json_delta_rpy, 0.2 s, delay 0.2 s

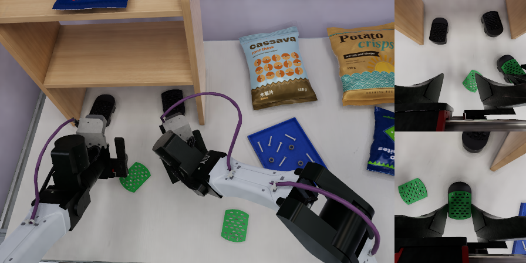R 317 95 38, 61 31 -73, 46 -89 1, 60. L 315 290 84, 81 -3 -59, -5 -100 -1, 83. Camera -14 -12 852, 46 9 -88, 4 -100 -8

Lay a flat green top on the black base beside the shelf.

{"right": {"position": {"x": 0.2, "y": 0.0, "z": 0.4}, "grip": 0.28}}
